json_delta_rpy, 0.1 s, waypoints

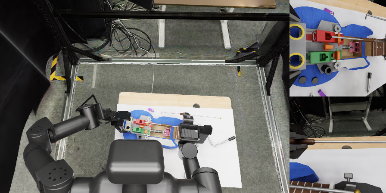R 405 -276 157, 68 -7 -73, -72 4 -69, 12. L 349 68 124, -7 -61 -79, -99 11 0, 88. Camera 59 -16 1364, 36 -1 -93, 3 -100 2

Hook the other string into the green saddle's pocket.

{"right": {"position": {"x": -32.4, "y": 27.2, "z": 13.0}, "rotation": {"roll": -0.1, "pitch": -7.8, "yaw": -0.6}, "grip": 0.00}, "left": {"position": {"x": -0.1, "y": 0.3, "z": 0.1}, "rotation": {"roll": 0.1, "pitch": 0.0, "yaw": -0.4}, "grip": 0.44}}
